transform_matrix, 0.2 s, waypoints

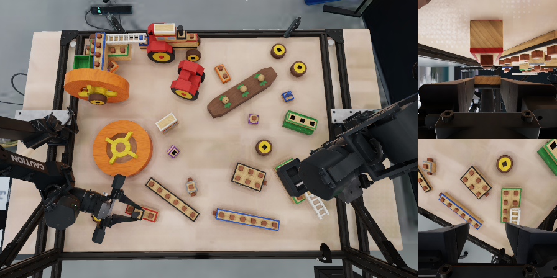R -128 -233 253, -10 15 -98, 44 -88 -18, 51. L -240 192 64, -27 -88 -38, 95 -30 1, 31. Camera -172 -22 805, 20 0 -98, -1 -100 0
right matrix: 0.890 0.445 -0.102 -0.128 0.456 -0.877 0.152 -0.233 -0.022 -0.182 -0.983 0.253; gripper: 0.051
left matrix: 0.120 0.955 -0.272 -0.240 0.364 -0.297 -0.883 0.192 -0.923 0.007 -0.384 0.064; gripper: 0.031

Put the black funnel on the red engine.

right matrix: 0.889 0.446 -0.102 -0.128 0.458 -0.876 0.154 -0.233 -0.021 -0.183 -0.983 0.253; gripper: 0.052
left matrix: 0.121 0.954 -0.273 -0.240 0.367 -0.299 -0.881 0.192 -0.922 0.007 -0.386 0.064; gripper: 0.000
